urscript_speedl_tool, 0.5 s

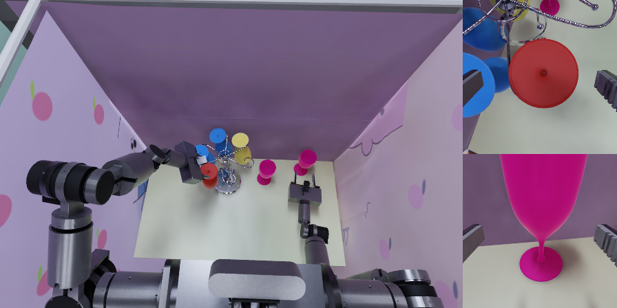R 355 1211 447, 18 22 96, 98 -1 -18, 78. L -114 963 390, 41 89 21, 29 9 -95, 78. Camera 1330, -1 91 42, 100 1 0

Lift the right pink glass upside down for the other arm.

speedl(in_tool([0.000, 0.000, 0.034, 0.00, 0.00, 0.00]), a=5) # right
rq_move(0) # right
speedl(in_tool([0.000, 0.000, 0.000, 0.00, 0.00, 0.00]), a=5) # left
rq_move(0) # left
